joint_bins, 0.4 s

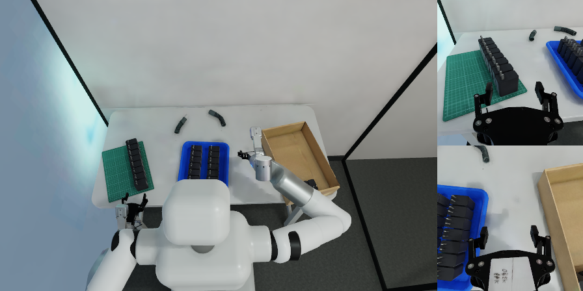R joints 38 54 -39 -131 119 38 -79, 442 -179 194, 70 8 -71, 10 -99 -2, 70. L joints 75 27 -17 -129 -27 -26 2, 260 325 111, 99 -3 -14, -4 -100 -1, 70. Camera -164 -40 1218, 53 0 -85, 0 -100 0

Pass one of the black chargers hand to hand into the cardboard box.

183 143 79 133 161 108 128 255 130 113 127 127 129 131 122 255
